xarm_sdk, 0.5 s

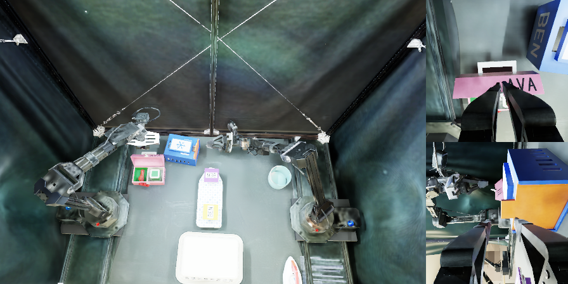R 318 13 112, -3 100 1, 0 1 -100, 27. L 273 295 153, 15 -1 -99, 3 -100 1, 0. Camera -220 6 1255, 43 -1 -90, 2 -100 2
right.set_servo_cartesian([317.8, 12.7, 112.3, -89.7, 0.0, 1.9])
right.set_gripper_position(381)
left.set_servo_cartesian([272.8, 294.5, 153.4, 179.4, -8.4, 1.8])
left.set_gripper_position(0)

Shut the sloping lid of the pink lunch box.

right.set_servo_cartesian([317.7, 12.6, 112.1, -89.7, -0.1, 1.8])
right.set_gripper_position(371)
left.set_servo_cartesian([259.9, 296.1, 136.7, 179.4, -8.9, 1.6])
